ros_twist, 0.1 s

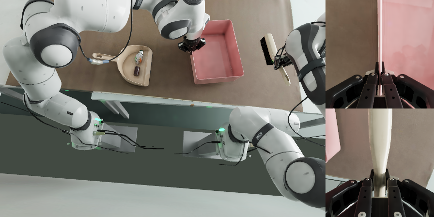R 266 -520 190, 0 0 -100, 19 -98 0, 21. L 360 -137 106, 3 -15 -99, 18 -97 15, 5. Camera -163 -24 926, 25 1 -97, 8 -100 1

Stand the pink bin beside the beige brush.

right_twist: {linear: {x: 0.000, y: 0.000, z: 0.000}, angular: {x: 0.00, y: 0.00, z: 0.00}}
right_gripper: {position: 0.000}
left_twist: {linear: {x: -0.001, y: -0.002, z: -0.068}, angular: {x: 0.00, y: 0.00, z: 0.00}}
left_gripper: {position: 0.000}
